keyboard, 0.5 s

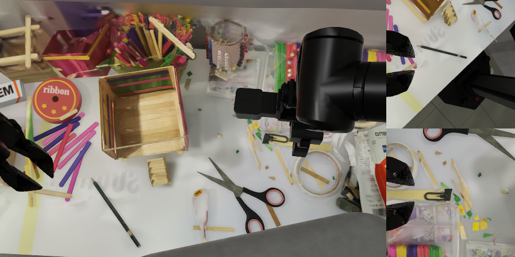R 221 860 222, 12 99 -1, 14 -1 99, 28. L -273 765 124, 37 87 -34, -69 0 -73, 21. Camera 897, 0 96 28, 100 0 0

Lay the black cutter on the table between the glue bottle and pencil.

R> a1 f11 w3 x1
